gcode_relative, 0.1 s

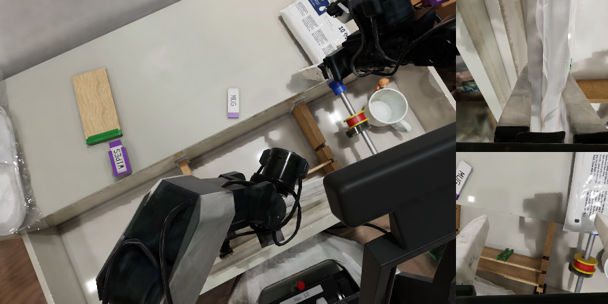R 455 -169 120, 43 29 -86, 24 -95 -21, 99. L 231 51 25, -4 -7 -100, 100 -4 -4, 21. Camera 251 119 762, 17 -7 -98, -40 -92 0

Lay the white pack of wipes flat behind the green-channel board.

T1 G91 G1 X6.6 Y-4.1 Z-2.9 A-1.3 B-0.5 C-0.7 S99.0
T2 G91 G1 X-2.5 Y1.4 Z-7.4 A1.0 B1.3 C0.7 S0.0
